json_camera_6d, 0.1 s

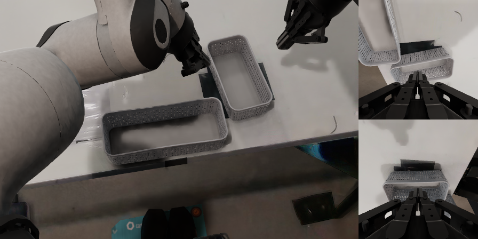R 207 -153 902, -43 53 73, 26 85 -46, 1. L 41 -112 875, 45 30 84, -11 -92 39, 1. Camera 863, 0 -47 -88
{"right": {"position": [0.207, -0.153, 0.902], "rotation": [0.867, 0.010, 0.498, 0.257, 0.847, -0.465], "gripper": 0.001}, "left": {"position": [0.041, -0.112, 0.875], "rotation": [-0.886, 0.266, 0.379, -0.110, -0.916, 0.386], "gripper": 0.001}}

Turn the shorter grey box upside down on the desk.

{"right": {"position": [0.202, -0.153, 0.911], "rotation": [0.835, 0.022, 0.550, 0.280, 0.844, -0.458], "gripper": 0.000}, "left": {"position": [0.048, -0.114, 0.890], "rotation": [-0.840, 0.427, 0.336, -0.257, -0.857, 0.446], "gripper": 0.000}}
